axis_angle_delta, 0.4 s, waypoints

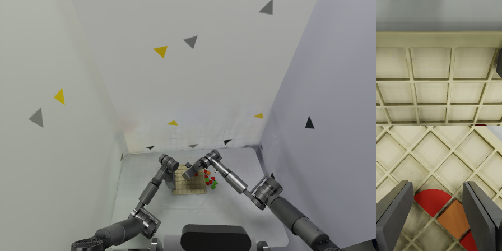R 576 86 40, 29 31 -91, 74 -67 1, 33. L 511 177 18, 2 -14 -99, 99 10 0, 80. Camera -55 51 1262, 64 3 -76, 4 -100 -1

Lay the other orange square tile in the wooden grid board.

right position: 1.7 -8.9 -0.2; rotation: 0.03 0.02 -1.00 26.0; gripper: 3.3
left position: 0.0 0.0 0.0; rotation: -0.83 0.21 -0.51 0.1; gripper: 8.0
